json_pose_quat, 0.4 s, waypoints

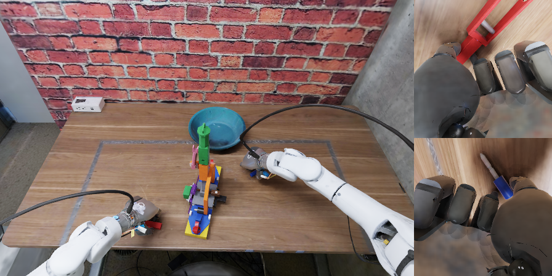R 625 -173 13, 18 -25 -95, -82 -57 -1, 28, tips -20 -137 247, -17 -174 248, -3 -137 150, 18 -140 143, 34 -151 127. L 398 205 9, 1 0 -100, 99 -14 1, 18, tips -43 152 235, -42 177 235, -19 146 142, 0 150 131, 19 159 122. Camera 41 8 890, 66 1 -75, 2 -100 0
{"right": {"position": [0.625, -0.173, 0.013], "rotation": [0.069, 0.876, -0.456, 0.139], "gripper": 0.028, "thumb": [-0.020, -0.137, 0.247], "index": [-0.017, -0.174, 0.248], "middle": [-0.003, -0.137, 0.150], "ring": [0.018, -0.140, 0.143], "little": [0.034, -0.151, 0.127]}, "left": {"position": [0.398, 0.205, 0.009], "rotation": [0.003, 0.754, 0.657, 0.002], "gripper": 0.018, "thumb": [-0.043, 0.152, 0.235], "index": [-0.042, 0.177, 0.235], "middle": [-0.019, 0.146, 0.142], "ring": [0.000, 0.150, 0.131], "little": [0.019, 0.159, 0.122]}}

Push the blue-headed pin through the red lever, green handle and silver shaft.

{"right": {"position": [0.624, -0.172, 0.007], "rotation": [0.071, 0.877, -0.455, 0.138], "gripper": 0.000, "thumb": [-0.016, -0.145, 0.244], "index": [-0.015, -0.166, 0.244]}, "left": {"gripper": 0.000}}
